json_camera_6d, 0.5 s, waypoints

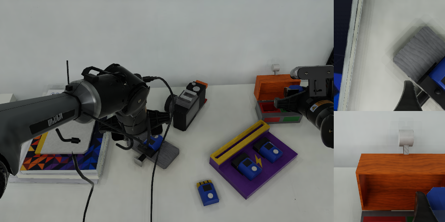R 320 -50 699, 1 -39 92, 100 -4 -3, 33. L -63 50 639, 3 39 92, 99 -14 3, 54. Camera 581, -4 -67 -74
{"right": {"position": [0.320, -0.050, 0.699], "rotation": [-0.051, -0.918, -0.393, 0.999, -0.043, -0.028], "gripper": 0.033}, "left": {"position": [-0.063, 0.050, 0.639], "rotation": [-0.136, -0.912, 0.387, 0.990, -0.136, 0.028], "gripper": 0.054}}

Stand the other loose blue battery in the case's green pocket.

{"right": {"position": [0.320, -0.037, 0.707], "rotation": [-0.053, -0.924, -0.380, 0.999, -0.046, -0.026], "gripper": 0.022}, "left": {"position": [-0.064, 0.050, 0.639], "rotation": [-0.136, -0.912, 0.387, 0.990, -0.136, 0.029], "gripper": 0.054}}
